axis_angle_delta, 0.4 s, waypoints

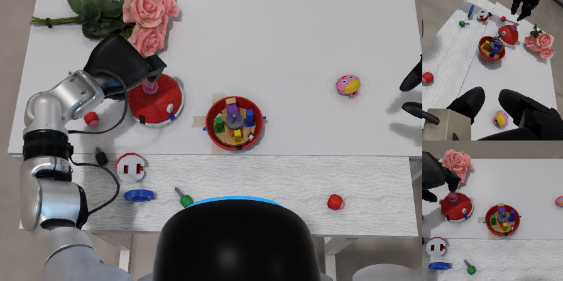R 299 -248 204, 12 83 -55, 89 15 44, 15, tips -8 66 125, -12 89 122, -48 36 55. L 383 168 111, 13 -8 -99, 49 -86 14, 39, tips 20 60 125, 20 107 130, 51 47 52. Camera -1 2 845, 35 5 -93, -1 -100 -6

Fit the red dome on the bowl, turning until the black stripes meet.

right position: 0.0 -0.1 0.0; rotation: -0.72 -0.55 -0.42 0.5; gripper: 2.2; thumb: 0.0 0.1 0.0; index: 0.0 -0.1 0.0
left position: 0.2 -0.5 0.0; rotation: 0.32 -0.56 -0.77 0.9; gripper: 4.4; thumb: 0.0 0.1 0.0; index: 0.0 -0.1 0.0
